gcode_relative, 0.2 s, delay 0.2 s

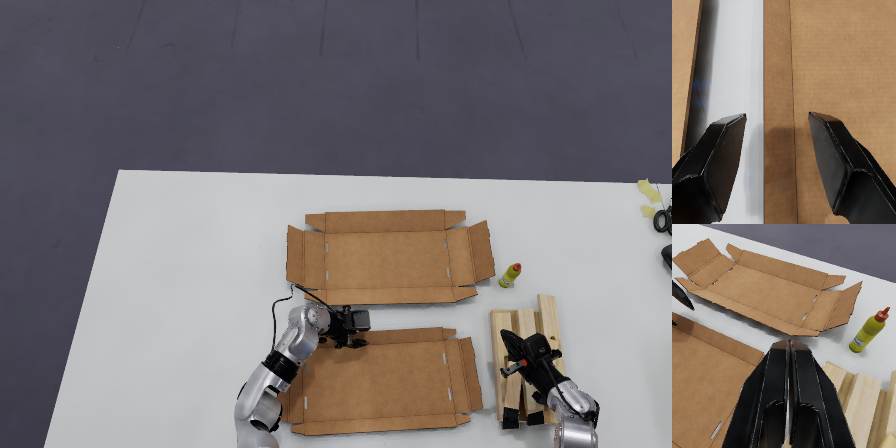R 283 -262 192, 81 40 -43, 44 -90 -1, 0. L 322 -4 56, 4 -66 -75, -100 -6 0, 40. Camera 42 37 1137, 45 2 -89, 1 -100 -2

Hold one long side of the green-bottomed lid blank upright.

T2 G91 G1 X-1.5 Y-0.6 Z-7.2 A0.0 B0.0 C0.0 S40.2
